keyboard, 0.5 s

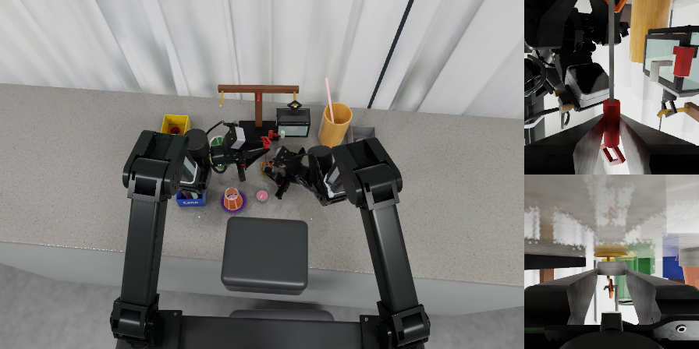R 25 892 469, -80 43 42, -47 -1 -88, 34. L 10 773 469, 98 0 20, -20 0 98, 15. Camera 920, 0 89 45, 100 0 0

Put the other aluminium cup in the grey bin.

R> d33 r2 s15 k1 x7 L> x15
